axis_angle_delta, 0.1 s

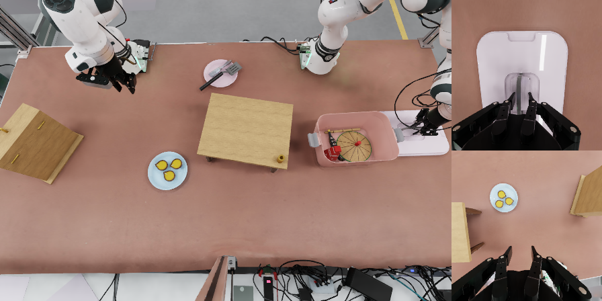R 365 -353 338, 0 0 -100, -18 -98 0, 49. L 407 916 44, 0 0 -100, 100 2 0, 35. Camera 869 35 1046, -34 -2 -94, 0 100 -2

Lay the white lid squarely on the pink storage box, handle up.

right position: 0.0 0.0 0.0; gripper: 4.8
left position: -0.1 -0.2 0.4; rotation: -0.53 -0.81 0.25 0.4; gripper: 3.5
